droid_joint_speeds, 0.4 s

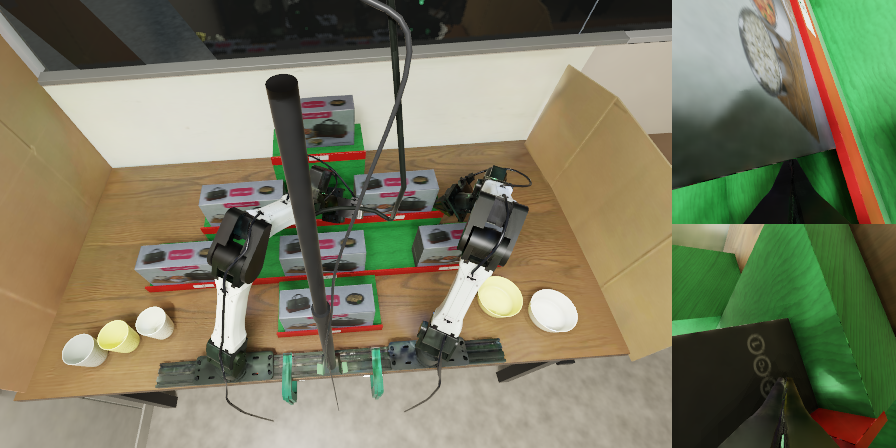R joints -29 119 83 -41 -50 10, 431 -348 98, 50 60 -62, -32 -54 -78, 0. L joints -31 120 85 -9 24 75, 435 -86 101, 34 -67 -66, -78 19 -59, 0. Camera -188 -26 972, 54 -1 -84, -6 -100 -3

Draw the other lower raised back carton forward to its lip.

[-0.02, -0.03, -0.04, 0.03, 0.03, 0.00, 1.00, -0.01, -0.04, -0.05, 0.01, -0.01, -0.01, 1.00]
